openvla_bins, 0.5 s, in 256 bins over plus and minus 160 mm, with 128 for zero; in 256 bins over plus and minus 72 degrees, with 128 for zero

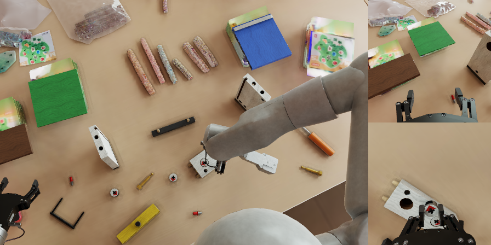R 114 115 1077, 9 30 95, -26 93 -27, 24. L -417 158 919, 5 -64 77, 100 7 -1, 71. Camera 1126, 0 -28 -96

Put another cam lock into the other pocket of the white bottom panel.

133 98 140 128 112 75 0 128 128 128 128 128 128 255
